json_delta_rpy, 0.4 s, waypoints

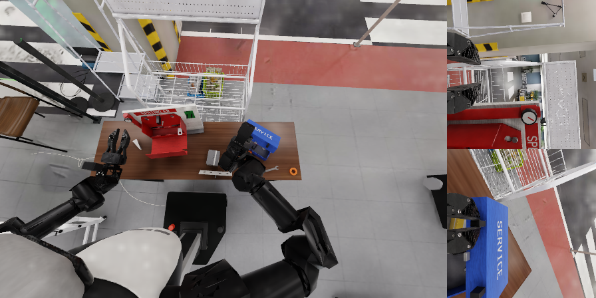R 495 -370 187, 64 -39 -67, -52 -85 0, 10. L 491 258 205, 100 -7 3, -6 -100 -6, 29. Camera 240 -253 854, 26 0 -97, 2 -100 0

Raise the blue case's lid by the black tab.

{"right": {"position": {"x": 50.0, "y": -31.8, "z": 34.2}, "rotation": {"roll": 2.3, "pitch": 3.4, "yaw": -0.1}, "grip": 0.05}, "left": {"position": {"x": 0.1, "y": -0.2, "z": 0.2}, "grip": 0.29}}
